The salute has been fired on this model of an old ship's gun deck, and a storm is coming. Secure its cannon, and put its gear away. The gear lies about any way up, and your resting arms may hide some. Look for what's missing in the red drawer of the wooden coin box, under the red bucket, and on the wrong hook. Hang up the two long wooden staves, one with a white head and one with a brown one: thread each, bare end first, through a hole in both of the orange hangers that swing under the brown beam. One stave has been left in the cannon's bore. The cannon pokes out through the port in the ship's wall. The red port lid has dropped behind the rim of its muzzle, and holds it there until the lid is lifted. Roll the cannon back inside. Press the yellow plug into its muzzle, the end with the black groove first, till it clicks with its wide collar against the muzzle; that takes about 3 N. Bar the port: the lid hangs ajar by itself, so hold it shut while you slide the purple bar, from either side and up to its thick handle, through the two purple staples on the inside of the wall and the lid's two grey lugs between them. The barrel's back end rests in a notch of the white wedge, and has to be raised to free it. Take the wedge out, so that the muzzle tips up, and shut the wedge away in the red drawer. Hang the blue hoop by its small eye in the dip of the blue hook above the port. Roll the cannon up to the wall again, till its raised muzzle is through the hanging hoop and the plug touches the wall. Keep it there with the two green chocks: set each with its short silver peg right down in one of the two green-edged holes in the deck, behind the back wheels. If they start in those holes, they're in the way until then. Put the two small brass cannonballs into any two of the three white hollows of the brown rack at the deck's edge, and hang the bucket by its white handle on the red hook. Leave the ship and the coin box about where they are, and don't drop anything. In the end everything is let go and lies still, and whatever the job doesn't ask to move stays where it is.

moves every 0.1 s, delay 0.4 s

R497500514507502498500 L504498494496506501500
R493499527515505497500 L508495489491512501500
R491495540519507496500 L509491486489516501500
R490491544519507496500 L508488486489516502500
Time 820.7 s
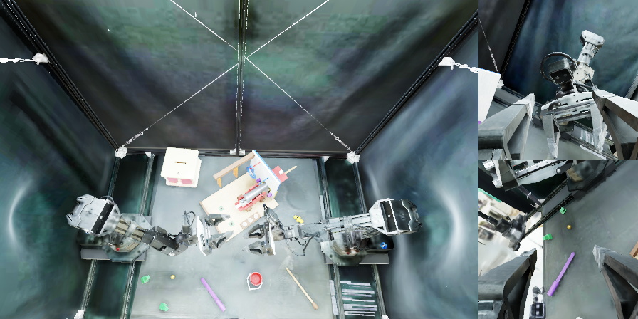C564 R505761293404523487506567574063 L497740307590469532516455412063

R493490547519507495494 L507487484490516503495
R494488547519507495494 L506486484490516503495
R497487547516507494495 L505486485491515504495
R499483547512508494500 L503485488492513504500
R500484542509508495500 L502486490494510503500
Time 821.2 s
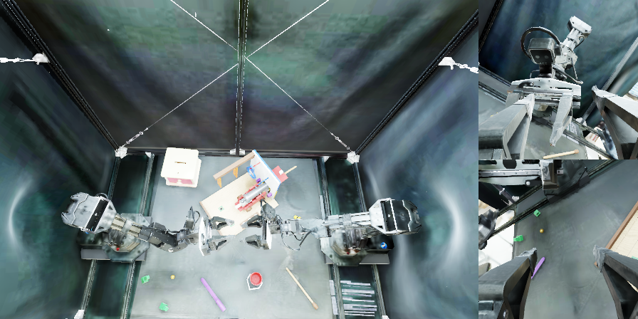C564 R503764307406534500516544588060 L500740301596479516501442419062

R503483541505509495500 L501487492494509503500
R505482542501511495500 L500488493494508505500
R507481546500512495500 L499488495495508506500
R505483533500509497500 L500487496497505503500
R508482532502508497500 L499489500497504503500
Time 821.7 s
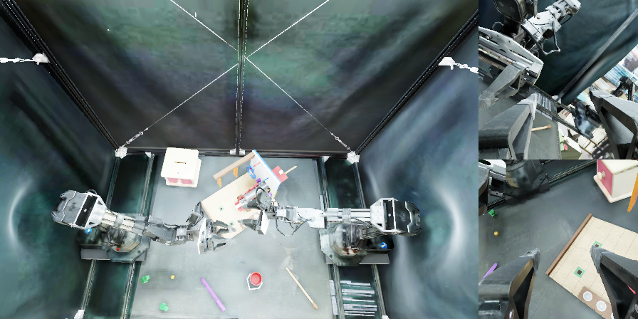C564 R503763324412545516529524593056 L500740295599489500492430429057

R510480535503508496500 L497490501496504505500
R514479542503509494500 L495490502496504508500
R510481532502507497500 L497489503498502504500
R512480531506503495494 L494491508498500507494
R515479532511500491494 L490494513496499511494
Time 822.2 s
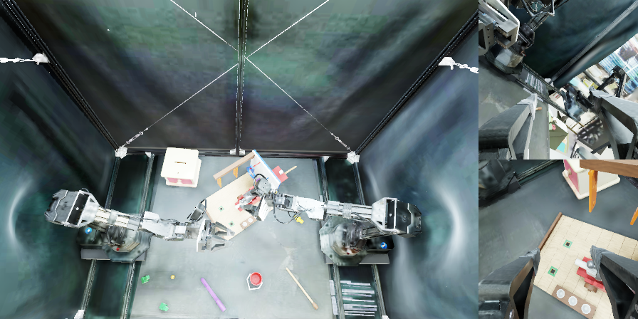C564 R507761338420554527543519588056 L498740293600500491495424436057

R512480527509500494500 L493492512498499508500
R516479528509499493500 L490492520500495509500
R519477529511497490500 L486494526499492511500
R524475533511496488500 L485505526500491514500
R527476532510496487500 L487517522503493516500
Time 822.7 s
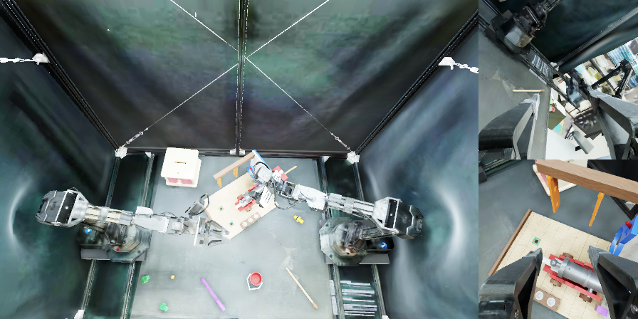C564 R513759351430562535547504588050 L494742297598517490507420441052

R519478523507497492500 L493514512503496512500
R518478519506497494494 L495516511502496510500
R518478517506495493494 L495521513500495510500
R519477518506495493500 L494525514501495511500
R521477517505495493500 L491531516502494512500
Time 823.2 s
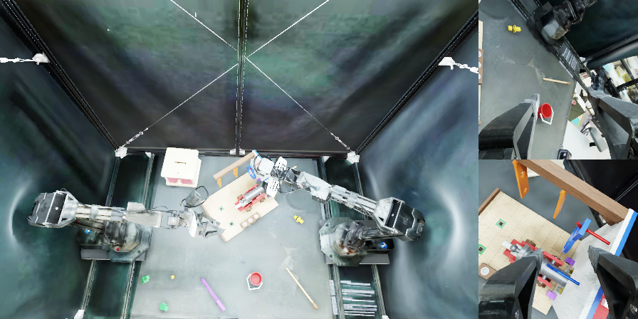C564 R522756362440571538537482591050 L487750305592539500532425442052

R522476515505493493500 L488534518502493513500
R521477513504494493500 L488532517503494513500
R521478511504493494500 L485531519503493513500
R521478509504492494500 L483532520503492513500
R520480509503492496500 L484529519503492512500
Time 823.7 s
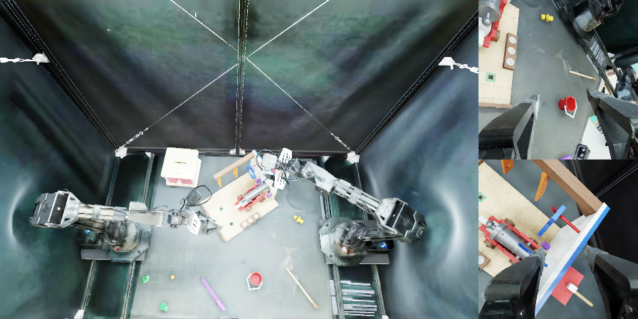C564 R529752367447576537524471593045 L484760310585552507547431445052

R519483508503492496494 L482528521504492512500
R519485508503492496494 L480528522505492512500
R517487507503493496500 L481526521504492511500
R518491508502493496500 L479524522505491511495
R519495509503491496500 L477524524506490512495
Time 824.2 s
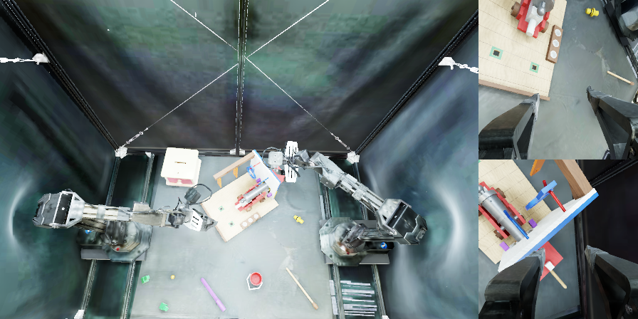C564 R539749370453582533503464593042 L476775318571568519567444451052

R518496509502492496500 L479521522506492511500
R518507510502491496500 L477519524506491511500
R519517511501489495500 L474519525507490511500
R518520510500491495500 L476516523506491510500
R516527509499493496494 L477513522507491509500
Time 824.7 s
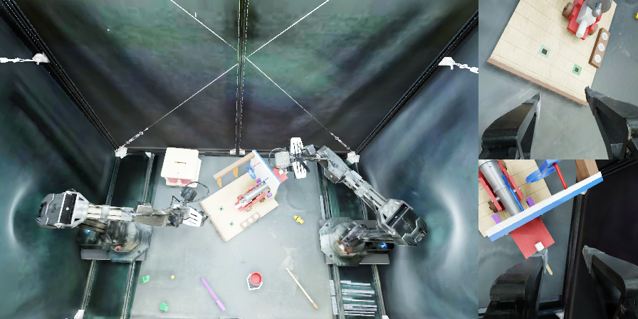C564 R546749373456585529486462591039 L467785327556577531580458458047

R514532507499493497494 L477511523508491508500
R515537507498493497500 L475511524508490508500
R511524506498496499500 L483508517506494506500
R512525503498497499500 L483505517506494506500
R514529502499496500500 L480504519508493506500
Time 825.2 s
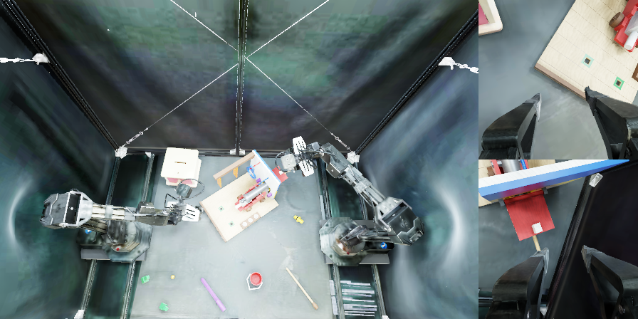C564 R553759377459588523465462585034 L456793337539580546591474468047

R519535503499495499500 L476505523509490507500
R514524503 L482504517507493506500
R515525501499498500500 L482502517508494505500
R515527499499496500500 L481501518508493505500
R518527499499497500500 L480501518509493505500
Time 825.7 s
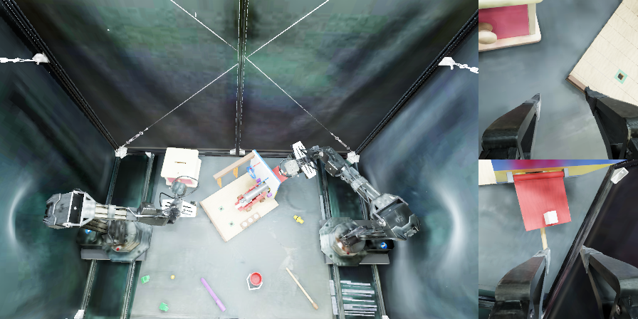C564 R559773378460590518454463581033 L448795344526578557596485477047

R516523499498498500500 L482500517508494505500
R510515499 L489500511506496504500
R505506500 L489499511506496503500
R503502500 L488498511506496503500
R502500500 L488497511506496503500
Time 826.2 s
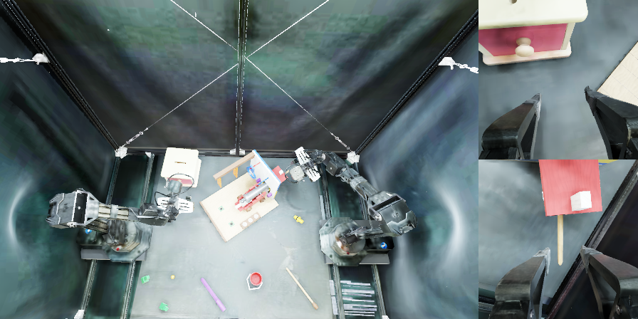C564 R565784378460591515447464577033 L441796351516573567599492485047

R502500500 L489498511506497502500
R502499501 L490498510505497502500
R502499501 L490498509505497502500
R502500501 L491498509505497502500
L491498508505497503500
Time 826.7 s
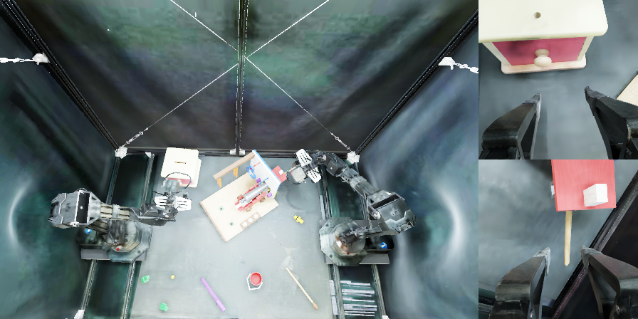C564 R566786377460591514447465577033 L437795354511569572599496489047

L492499506504498503500
L494499505502498502500
L497499503
L497500503
L498500502
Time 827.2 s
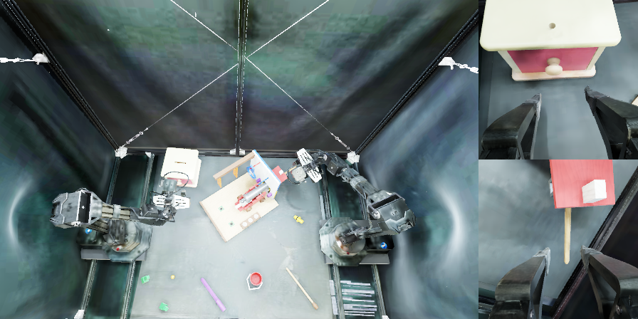C564 R566786378460590514448465578033 L434795357507564576600498492047

L498499502
L498499502
L499499501
hold
hold
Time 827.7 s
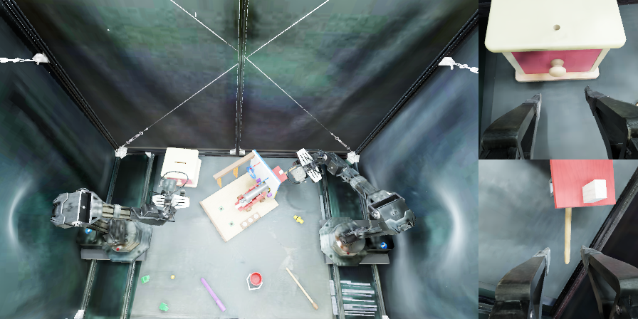C564 R566786378460590514448465578033 L433795357506564576600499493047

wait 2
R495510504 L502508513501501500500
R490521507500501500500 L502516526501502500500
R486527509 L501518529
R483529508 L501516524
R484525505 L503509513
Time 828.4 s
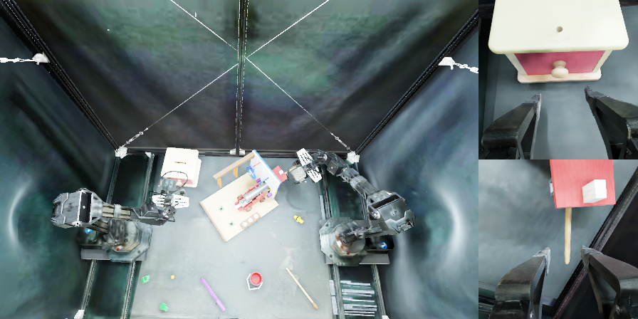C564 R566787378460591514448465578033 L434795359506563577600500493047

R486519504 L503504506
R490509502 L504499502
R493503501 L504499501
R494499500 L504498501
R494498499 L503498501
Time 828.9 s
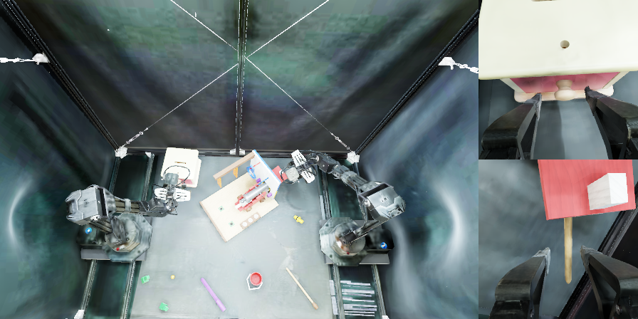C564 R562799382460591514450466580033 L433801368506563577600501492047

R494497500 L503498501
R494497500 L502498501
R496497501
R497498501
R499498501501500500466 L501500500500501499460
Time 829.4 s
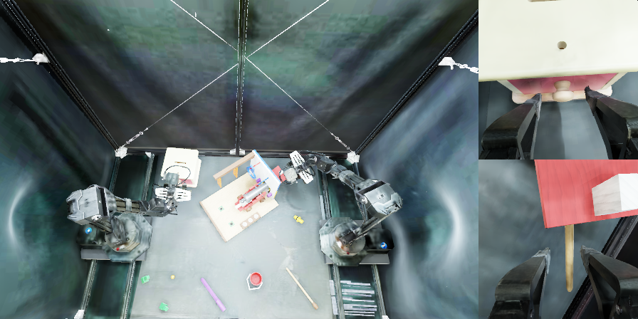C564 R561800382460591514450466580033 L433801368506563577600501491047

R499499500501501501466 L501500500500501499460
R500499501500500500480 L499499500500500500467
R500500499500501500493 L499500499500500500477
R500500499500501500493 L499500499500500500477
R501500500500501500493 L499500499500500500477
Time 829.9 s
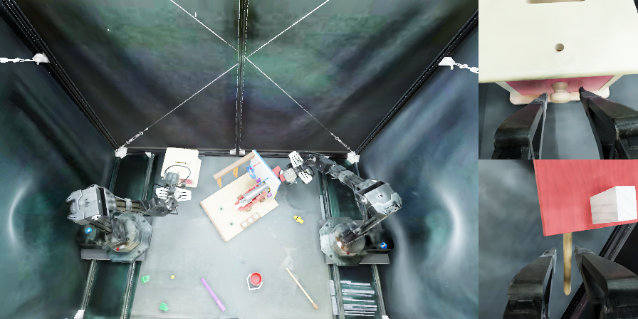C564 R560800382460591514449465579008 L434801368507563577600499492024

R507499504 L498501490
R514499509 L498500480
R521499513 L496501470
R524499517 L496500466
R526499519 L495501462
R527501520 L494501460
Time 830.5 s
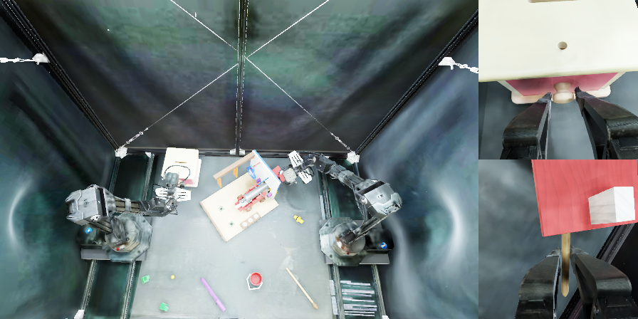C564 R561799382460591514449465579008 L434801366507563577600499492024

R530501521 L494501459
R532501523 L494501459
R534501524 L495502473
R533501523 L496502487
R524502516 L497501497
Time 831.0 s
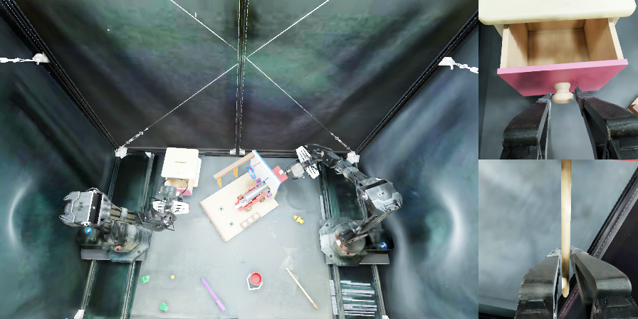C564 R570799389460591515449465578008 L433801351507563577600498492024

R513501509 L497501500
R505501503 L496501500
R503501502 L497501500
R503502502 L497501501
R509501495 L498501501
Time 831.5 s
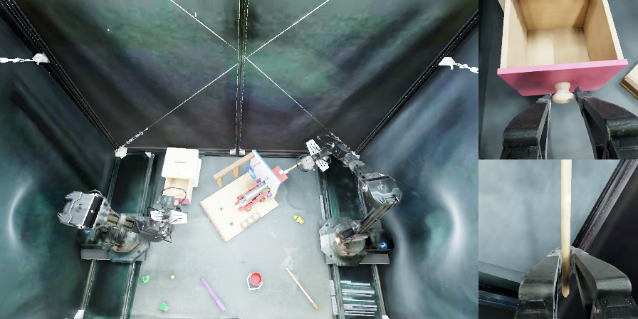C564 R581799397460591515450465579008 L433801343508564577600498492024

R513500489501500501493 L498501501
R516500485 L498501501
R514498486 L498501501
R512498488502501501493
R510499489
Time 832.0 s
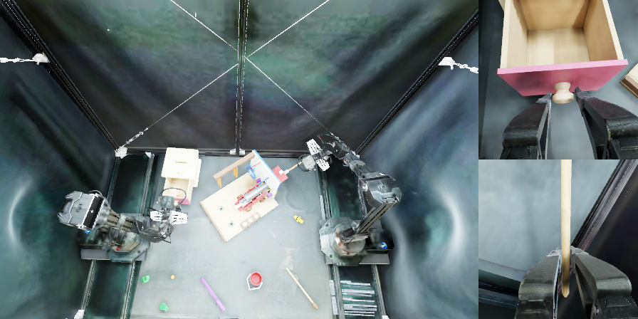C564 R583799396460590515449465578008 L432801343508563577600498491024

R509498490
R508499491
R508499492
R508500491
R507500493
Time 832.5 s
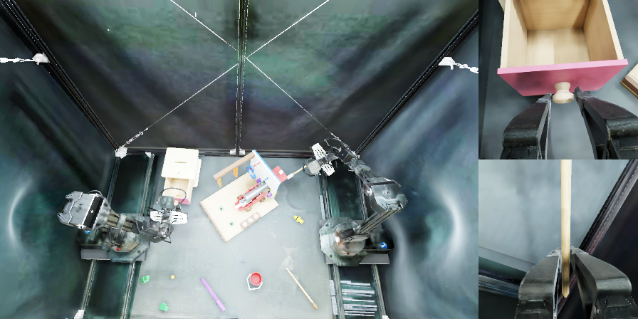C564 R587798392459590517450462578008 L432801343508563577600498491024

R505499496
R503500497
R502500497
R502500497
R502500497
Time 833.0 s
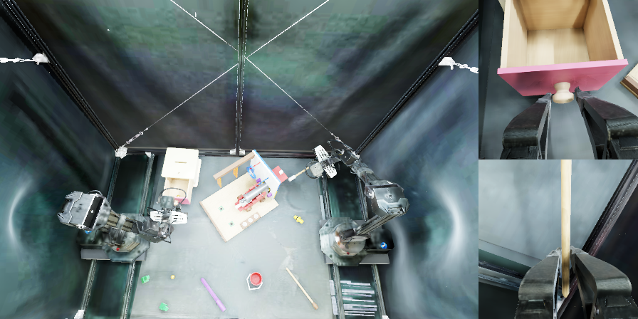C564 R589798390459589517450462578008 L432801343508563577600498491024

R502500498
R502501498
hold
hold
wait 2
R502496486503500501493 L500500500500500500521
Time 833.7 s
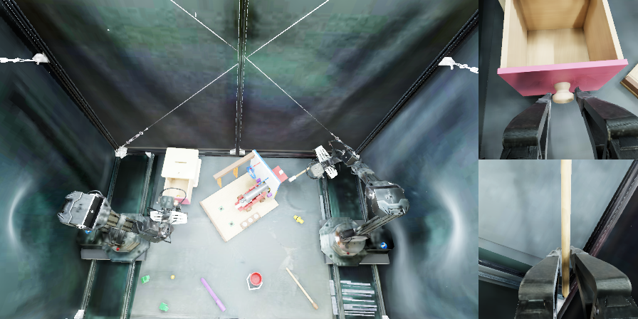C564 R589798389459590517450462578008 L432801343508563577600498491024

R505492472505500502493 L500499500500500500521
R505491470505500503493 L500500500500500500517
R495488471505501503493 L502493492
R487487470505501503493 L503486484
R481485469506500503493 L504482478
R476485468505499504493 L515480477498506499500
R475485468505500504493 L524480478497510499500
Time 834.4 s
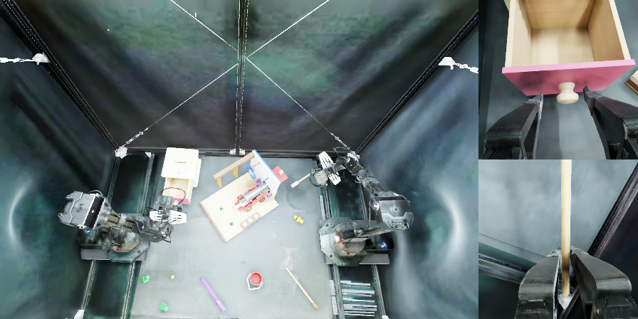C564 R591795379456587522451456576008 L430801343505563577600500494044

R476485468505500504493 L529480478497511499500
R482491477503499502493 L523485483498508498500
R483492477503499502493 L528483483497510498500
R481489474504500502493 L536480480496514499500
R478488472505499503493 L538479479495515499500
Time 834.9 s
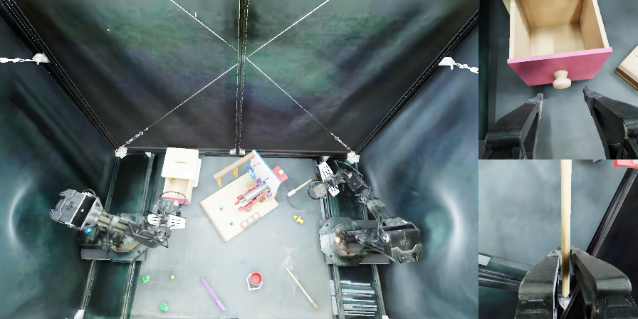C564 R583787367452582531454447571008 L433795336508565576599502487044

R481491477504499502493 L540478477495515499500
R484493481503499501493 L541477477495515499500
R487495484502499501493 L540478478495515498500
R487495486503498501493 L540477477495515498500
R487497488 L541475476494516498500
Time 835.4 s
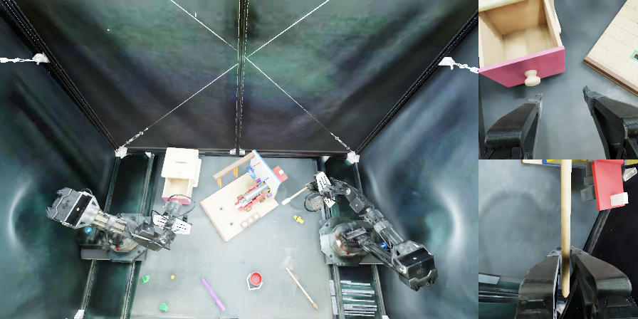C564 R575780355448577538458438566008 L444788330519569570595505470044

R487497490502499500493 L539476477495515498500
R486498490502499500493 L540476477495515498500
R485497490503499500493 L541474478495515498500
R485498491503499500493 L539475479495514498500
R485498493503498500493 L539474480494513498500
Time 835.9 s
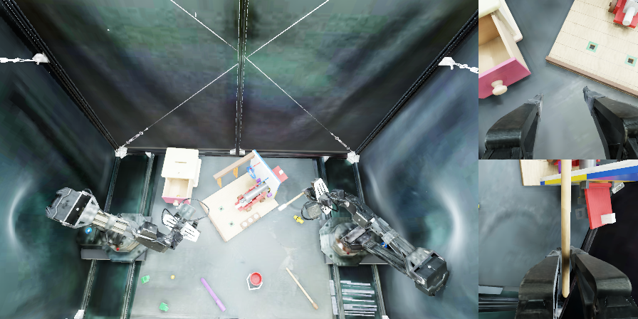C564 R570777349446574541459435564008 L457781322530574560586506449044

R485499494503498500493 L541473479494514498500
R486499495 L539473480495514497500
R485500494502498500493 L540472479494514497500
R484499494503498500493 L541471478494515497500
R484499495503498500493 L539471479494513497500
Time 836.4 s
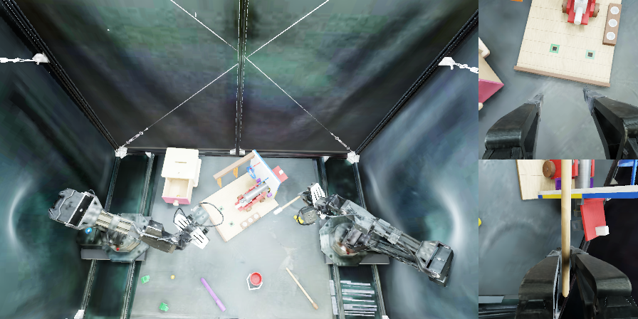C564 R565775345445571544461432562008 L471774314538579548573506432044

R481499494503497500493 L527477486496508496500
R478499494503498500493 L517482491497504495500
R475498493504497501493 L511486495499502495500
R472496493505497501493 L510486496499501495500
R469495493505497502493 L510486496499501495500
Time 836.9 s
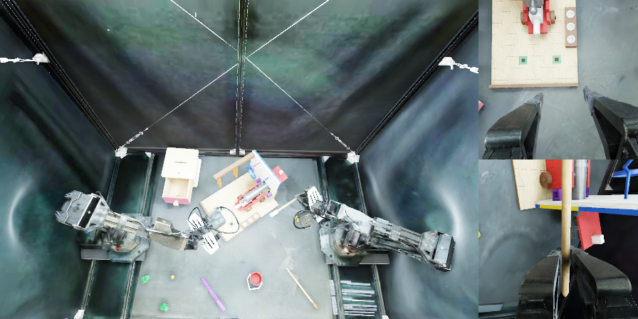C564 R561775342444569546462430561008 L483768308544583535559503419044

R467495492505497502493 L510486496499501495500
R464495491506496502493 L507490497499501496500
R461495490507496501493 L504493498
R457496488507497502493 L502494499
R453495486507497503493 L501495499
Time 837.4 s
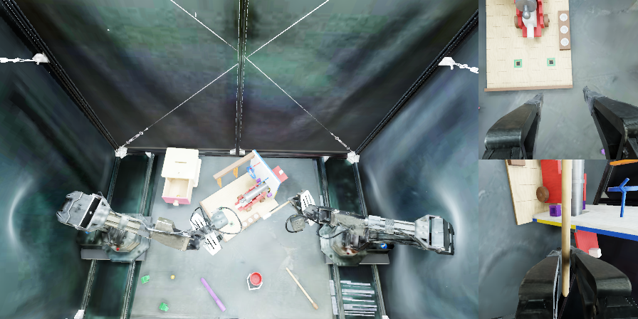C564 R554776340443567548464428559008 L484767307545583534559502419044

R463496488506497502493 L500497499
R462496488506497502493
R458496487507498503493
R455496485507497503493
R465497487505497502493
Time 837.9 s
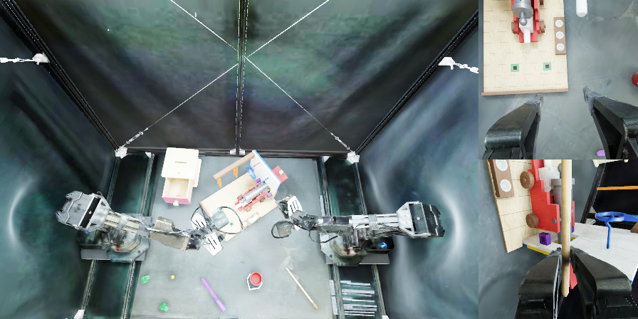C564 R539775336441561553466422552008 L486765307547581533558499419044

R470497489504498502493
R472497490504498502493
R472497488504498502493
R475497489503498503493
R478497490502498503493
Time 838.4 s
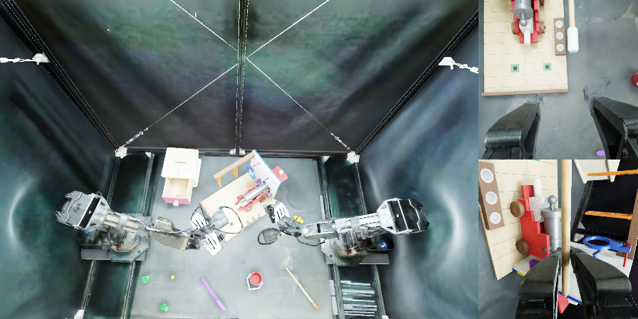C564 R526775332440556557468418547008 L486765307548581533558499419044

R481497491502498502493
R483497492502498502493
R483497491502498502493
R483497491501498502493
R483498491501498502493
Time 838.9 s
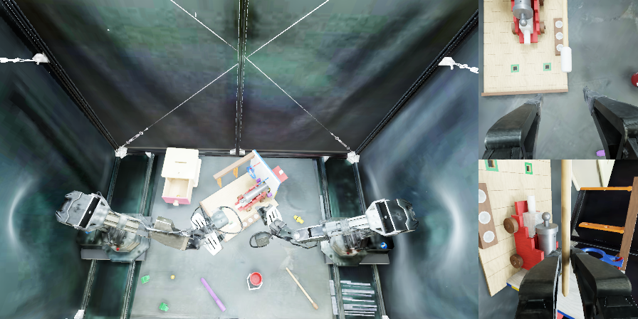C564 R519774330439552559469415543008 L486765307548581533558499419044

R486498492
R490498493
R492498493
R492498494
R492497493
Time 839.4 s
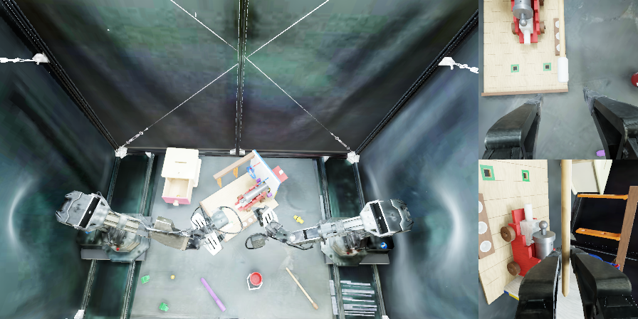C564 R516774329438551560470414542008 L486765307548581533558499419044

R492498494
R494498495
R496499497
R498500498
hold
hold
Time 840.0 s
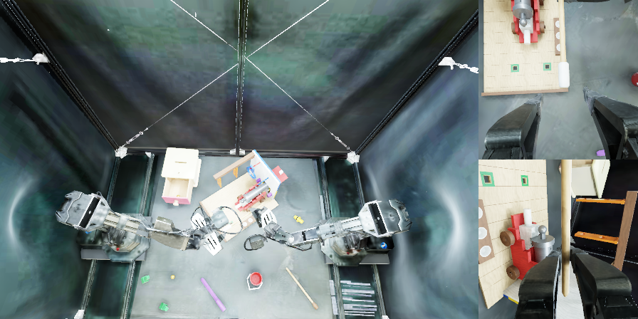C564 R514774328437550559470414541008 L486765307548581533558499419044

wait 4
L504509501
L508515502
L509519502500501500500
L508519504
L506514505
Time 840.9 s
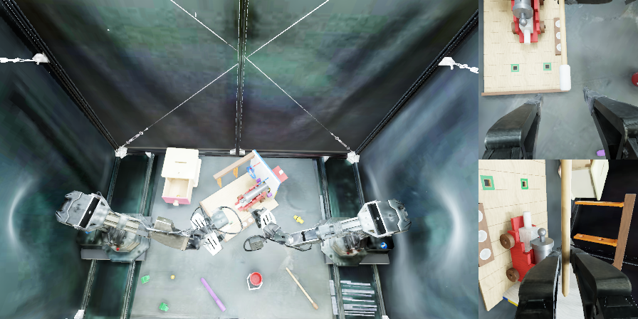C564 R514774328437550559470414541008 L486765306548581533558499419044

L505511506
L505510506
L505511507
L505510507
L504510507
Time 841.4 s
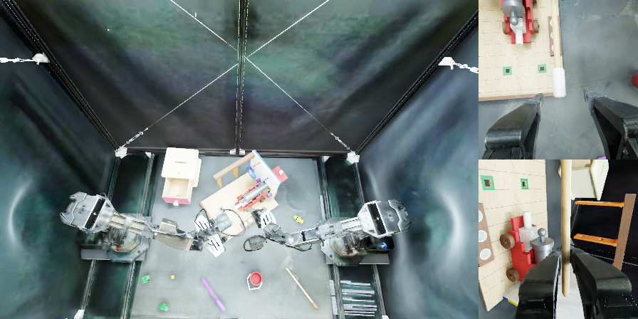C564 R514774328437550559470414541008 L489771306549581532557498418044

L504509506500500501500
L503507506
L502505505
L501503504
L500503504
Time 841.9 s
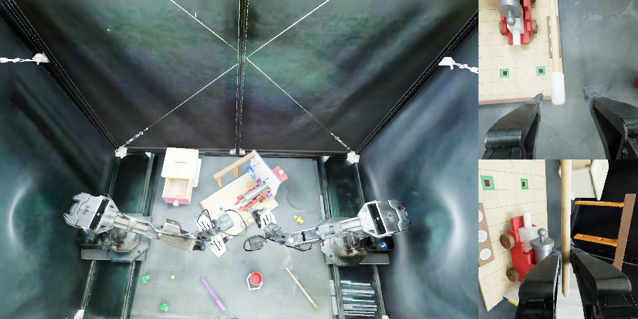C564 R514774328437550559470414541008 L490774306549581532556498417044

L500502504
L500503504
L500502504
L500501502
L501500500500500500460
L500500500500500500460
L500500500500500500470
